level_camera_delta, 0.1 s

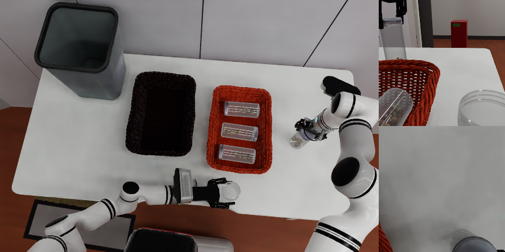R 375 966 319, 7 99 15, 89 1 -46, 54. L 129 1062 141, 94 34 7, 8 0 -100, 60. Camera 1110, 0 94 33, 100 0 0

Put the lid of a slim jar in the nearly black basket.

R482469499502506502483 L500500500500500500502
